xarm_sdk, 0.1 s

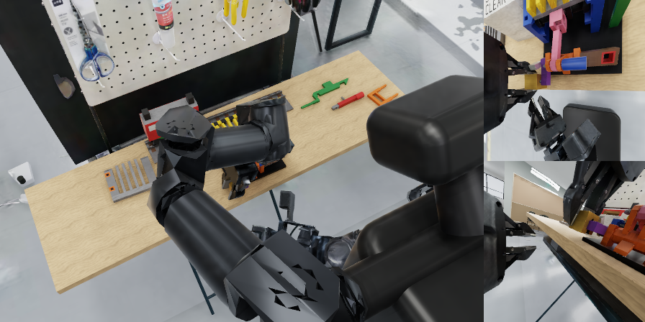R 356 158 62, 66 71 -26, 8 -41 -91, 22. L 429 110 138, 0 26 -97, -100 0 0, 30. Camera -75 335 1080, 50 -26 -83, -45 -89 0
right.set_servo_cartesian([356.2, 157.6, 62.0, -106.1, -19.4, -37.4])
right.set_gripper_position(173)
left.set_servo_cartesian([429.5, 110.1, 138.2, -179.9, 14.9, -89.9])
left.set_gripper_position(240)

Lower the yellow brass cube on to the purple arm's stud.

right.set_servo_cartesian([356.2, 157.7, 62.1, -106.1, -19.4, -37.5])
right.set_gripper_position(175)
left.set_servo_cartesian([429.2, 110.0, 131.0, -180.0, 15.0, -89.9])
left.set_gripper_position(0)
